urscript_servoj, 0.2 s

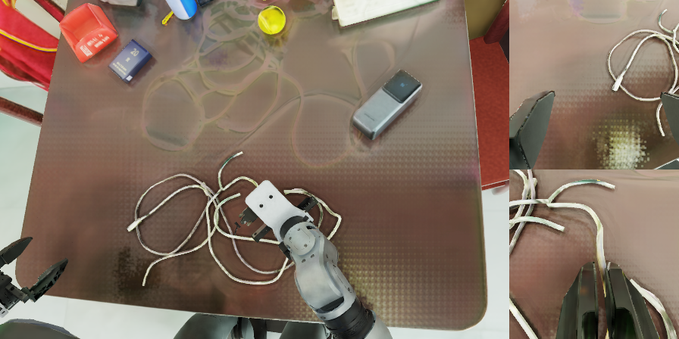R joints -26 -36 14 -31 27 63 22, 283 -74 52, 52 55 -65, 72 -69 0, 4. L joints 15 39 77 -51 -15 78 -85, 153 282 163, 76 -30 -58, -35 -94 4, 82. Camera 179 -209 727, 23 23 -95, 9 -97 -22
servoj([-0.4599, -0.6250, 0.2376, -0.5444, 0.4771, 1.0916, 0.3880]) # right
rq_move(243) # right
servoj([0.2687, 0.6862, 1.3383, -0.8844, -0.2636, 1.3577, -1.4833]) # left
rq_move(0) # left

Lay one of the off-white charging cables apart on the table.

servoj([-0.5045, -0.6245, 0.1857, -0.6001, 0.5286, 1.2075, 0.3808]) # right
rq_move(255) # right
